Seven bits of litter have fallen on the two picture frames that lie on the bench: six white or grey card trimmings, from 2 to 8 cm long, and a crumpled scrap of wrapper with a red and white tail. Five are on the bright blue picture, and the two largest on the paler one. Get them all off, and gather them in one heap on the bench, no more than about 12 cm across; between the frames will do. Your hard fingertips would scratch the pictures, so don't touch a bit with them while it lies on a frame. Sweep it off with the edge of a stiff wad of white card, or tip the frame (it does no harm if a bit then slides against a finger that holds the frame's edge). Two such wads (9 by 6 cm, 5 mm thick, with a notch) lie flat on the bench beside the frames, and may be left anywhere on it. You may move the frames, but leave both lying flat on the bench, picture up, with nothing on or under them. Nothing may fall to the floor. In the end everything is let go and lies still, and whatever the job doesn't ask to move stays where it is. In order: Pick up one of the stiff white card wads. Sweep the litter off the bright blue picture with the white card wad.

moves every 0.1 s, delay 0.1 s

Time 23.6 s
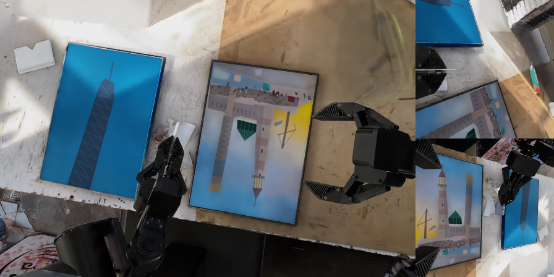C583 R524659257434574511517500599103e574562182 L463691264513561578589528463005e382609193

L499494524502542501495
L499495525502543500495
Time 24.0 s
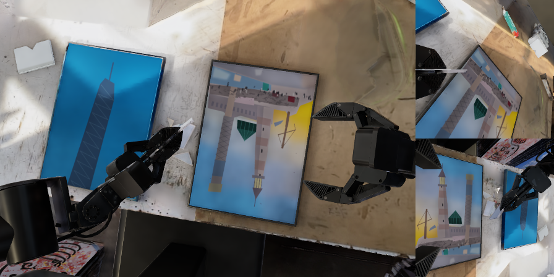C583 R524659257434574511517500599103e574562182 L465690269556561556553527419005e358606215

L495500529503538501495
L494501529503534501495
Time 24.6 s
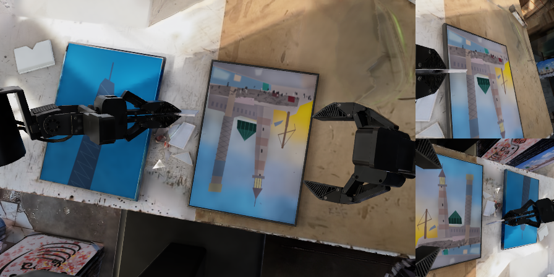C583 R524659257434574511517500599103e574562182 L464691281579560511491530405005e353600241

hold
L500500498
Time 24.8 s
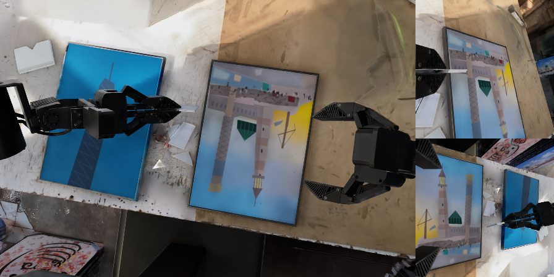C583 R524659257434574511517500599103e574562182 L465691281579560511491530405005e354600242

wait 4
L500506498500502500495
L501511496500504500495
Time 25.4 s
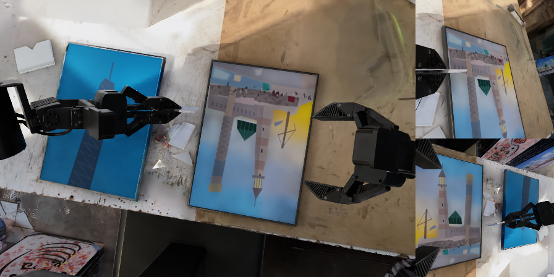C583 R524659257434574511517500599103e574562182 L465692280579560511490530405005e354600242

L501515495500505500495
L501515495500505500495
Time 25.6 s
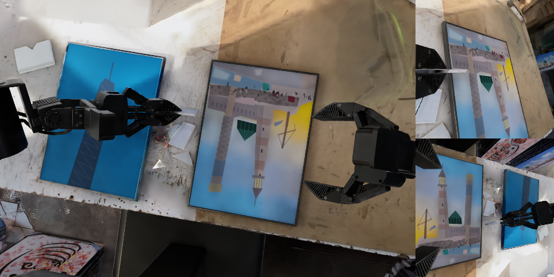C583 R524659257434574511517500599103e574562182 L465694279580560508487529405005e356601243

L500514495500504501495
L501512495
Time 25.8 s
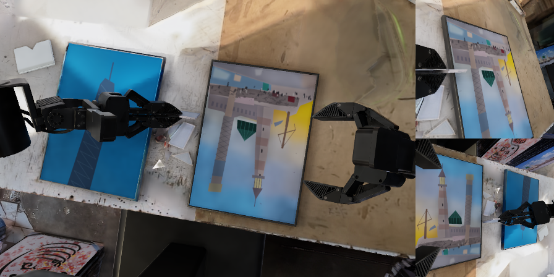C583 R524659257434574511517500599103e574562182 L464697278580560505484529406005e358602243

L499507486500502500495
L497503476500502500495
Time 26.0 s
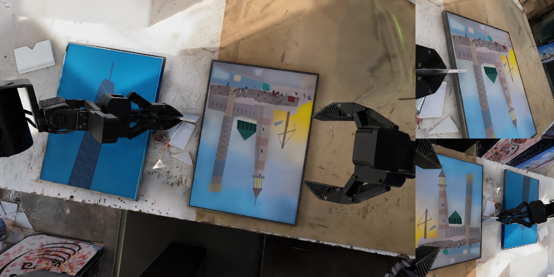C583 R524659257434574511517500599103e574562182 L464699277580560504483530406005e359602243

L494503466499503500495
L493503462499503500495
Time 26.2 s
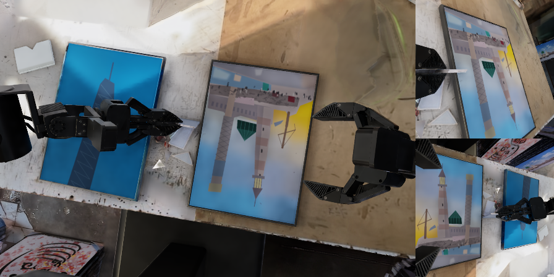C583 R524659257434574511517500599103e574562182 L464699271580560503481530407005e357602242

L493503466499503500495
L494503469
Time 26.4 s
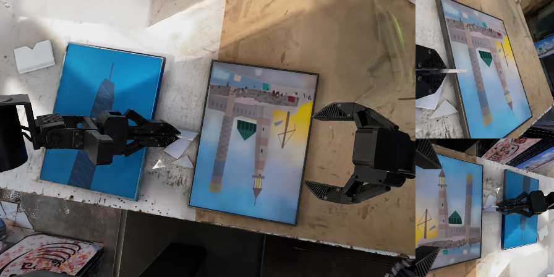C583 R524659257434574511517500599103e574562182 L463699265581559501479530407005e355602240

L496489485
L498476497499499501495
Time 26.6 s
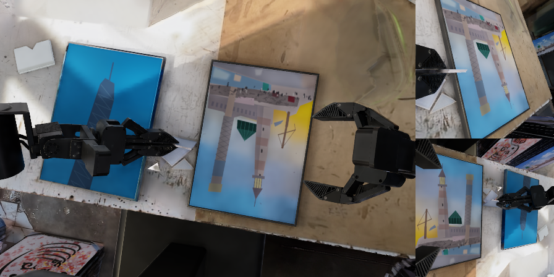C583 R524659257434574511517500599103e574562182 L462699262580560500478530407005e354601239

L502474522494489496495e490495492
L504482536488481492495e501504490
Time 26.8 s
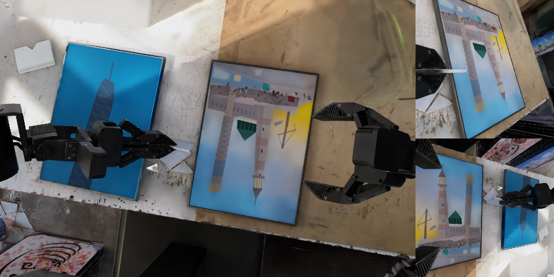C583 R524659257434574511517500599103e574562182 L462693263581559502481528406005e351599238

L505492546483475489495
L507494552480472488495
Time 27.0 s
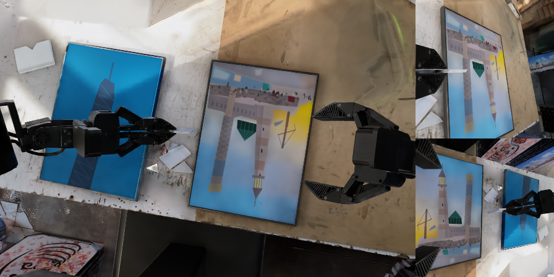C583 R524659257434574511517500599103e574562182 L463690272583555508498518402005e351600236

L506497560478469487495
L506499563477467485495
